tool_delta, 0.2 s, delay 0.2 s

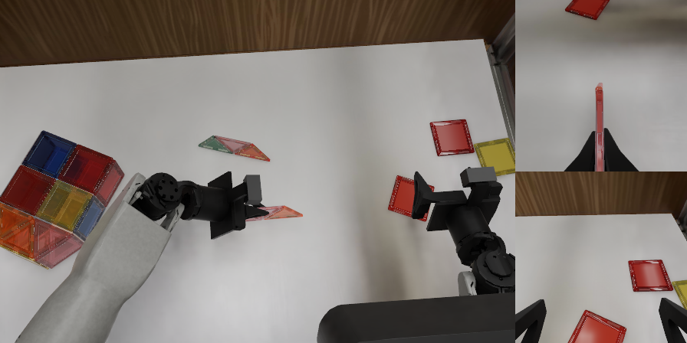R 321 852 323, -9 39 92, 100 3 9, 89. L 7 912 279, 79 61 7, 9 1 -100, 6. Camera 1002, 0 93 36, 100 0 0

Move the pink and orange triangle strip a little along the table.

L495499504500500501494
